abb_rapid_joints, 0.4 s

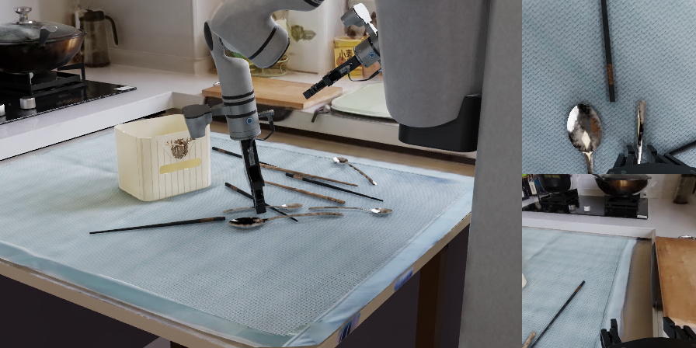R joints -1 122 -56 -96 -129 -66 128, 417 -334 136, 78 20 -60, 25 -97 0, 63. L joints -46 -113 116 63 131 85 -263, 286 100 13, -12 -12 -99, 67 -74 0, 20. Camera -435 1183 511, 52 -79 -32, -84 -55 -1
T_ROB_R: MoveAbsJ [-1.3,122.4,-56.2,-96.4,-128.9,-65.8,128.4], vmax, fine, tool0;
T_ROB_R: g_MoveTo 62.8;
T_ROB_L: MoveAbsJ [-45.6,-112.7,115.7,63.4,130.7,84.7,-263.1], vmax, fine, tool0;
T_ROB_L: g_MoveTo 20.3;

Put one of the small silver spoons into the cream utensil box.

T_ROB_L: MoveAbsJ [-45.5,-112.9,115.9,62.6,130.7,84.1,-262.8], vmax, fine, tool0;
T_ROB_L: g_MoveTo 0.0;
